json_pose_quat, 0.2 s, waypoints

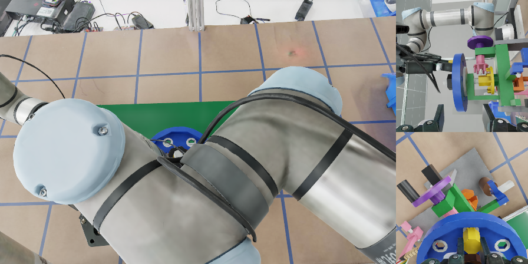R 298 58 336, 17 -6 -98, 51 86 3, 20. L 403 216 289, -40 -91 10, 1 -11 -99, 48. Camera 179 -22 807, 41 3 -91, -2 -100 -5
{"right": {"position": [0.298, 0.058, 0.336], "rotation": [0.092, 0.266, 0.960, -0.008], "gripper": 0.020}, "left": {"position": [0.403, 0.216, 0.289], "rotation": [0.133, -0.153, -0.655, 0.728], "gripper": 0.048}}

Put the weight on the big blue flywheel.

{"right": {"position": [0.298, 0.059, 0.332], "gripper": 0.000}}
